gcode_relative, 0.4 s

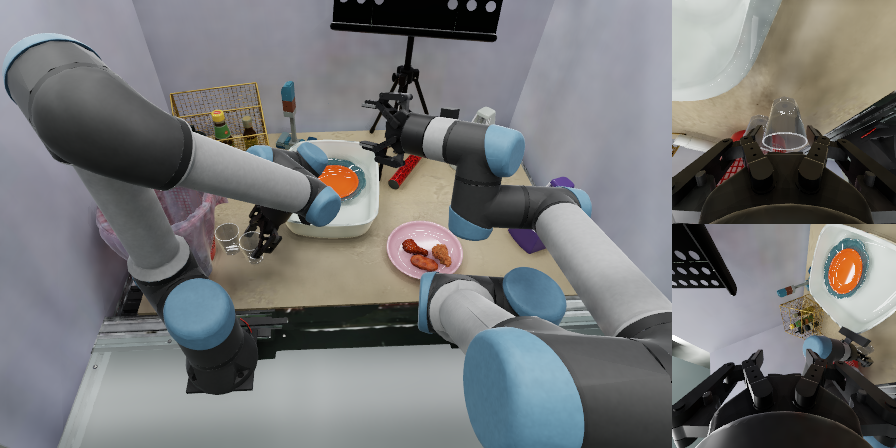R 309 -20 386, 68 69 -26, -41 6 -91, 68. L 280 259 60, -20 58 -79, -94 -33 0, 67. Camera -386 72 867, 67 -3 -75, -5 -100 -1

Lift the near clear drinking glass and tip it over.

T1 G91 G1 X0.0 Y0.0 Z0.0 A0.0 B0.0 C0.0 S68.4
T2 G91 G1 X0.0 Y-1.4 Z8.3 A0.1 B0.1 C0.0 S17.3
